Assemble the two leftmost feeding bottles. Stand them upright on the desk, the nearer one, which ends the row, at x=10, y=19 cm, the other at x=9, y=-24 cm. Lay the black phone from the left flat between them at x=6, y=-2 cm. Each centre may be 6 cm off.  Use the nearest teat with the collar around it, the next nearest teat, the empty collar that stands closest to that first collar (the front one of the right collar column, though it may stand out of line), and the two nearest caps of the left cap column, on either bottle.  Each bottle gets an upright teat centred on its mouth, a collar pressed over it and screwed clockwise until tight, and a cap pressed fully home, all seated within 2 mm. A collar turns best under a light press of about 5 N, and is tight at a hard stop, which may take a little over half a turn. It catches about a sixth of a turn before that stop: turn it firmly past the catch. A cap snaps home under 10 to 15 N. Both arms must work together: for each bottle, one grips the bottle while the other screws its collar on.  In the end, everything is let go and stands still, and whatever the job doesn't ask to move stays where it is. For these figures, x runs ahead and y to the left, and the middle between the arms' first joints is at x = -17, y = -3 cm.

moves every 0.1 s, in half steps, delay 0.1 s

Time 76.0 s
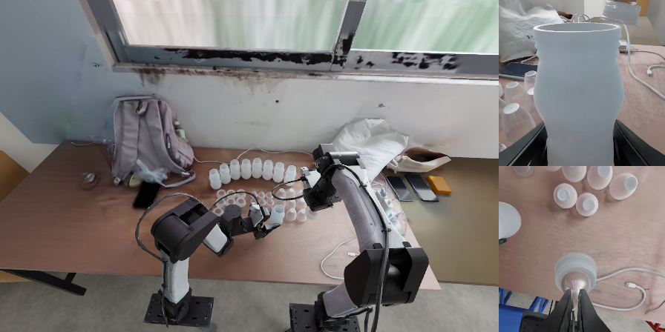C548 R557652335500599510596497527008 L528677341594515531531502405050

R508480486 L541530485496496498490
R510480487 L558516491500496496490
R512480488505500498500 L565516490
R507480488505500498500 L570512494500496494490
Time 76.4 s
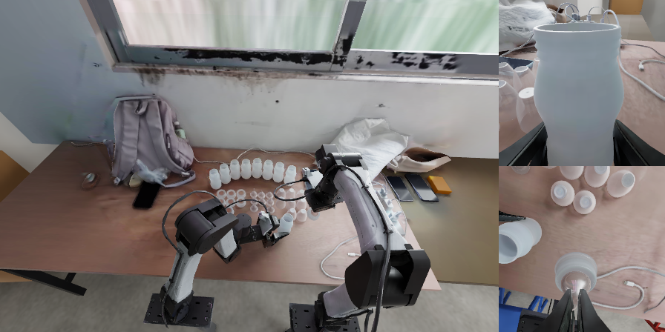C548 R559652334500599510596497527008 L536684336595516528529499404050

R505480489505498498500 L574504500501494492490
R502480490505498498500 L571502501501494492490
R502480490507500499500 L574502500500494494490
R504480491507500499500 L573500502500494494490
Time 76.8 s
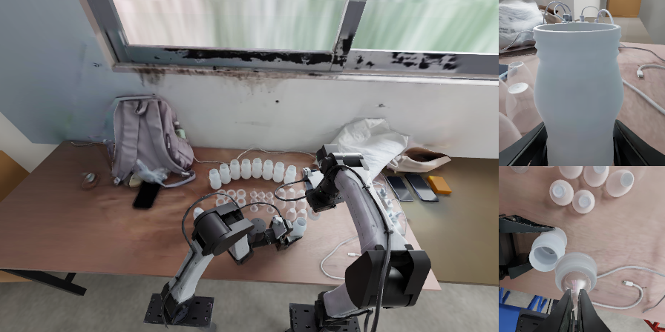C548 R559652334500599510596497528008 L549686335595513528528499404050

R503482493 L565500501500496494490
R502490494 L542510502
R503496499 L526518504
R503512499494500500500 L516520502
